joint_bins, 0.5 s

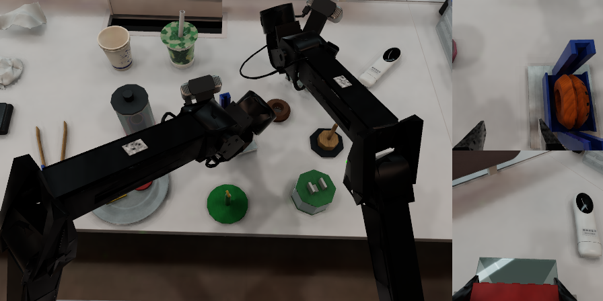R joints 21 139 126 -33 48 40, 608 -217 137, 68 -55 -49, -63 -78 0, 54. L joints -49 119 99 -49 -38 -60, 393 26 111, 62 21 -76, 32 -95 1, 40. Camera 8 -6 737, 47 -1 -88, 1 -100 2

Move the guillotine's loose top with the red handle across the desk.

128 129 121 136 128 128 117 128 128 128 128 128 128 116
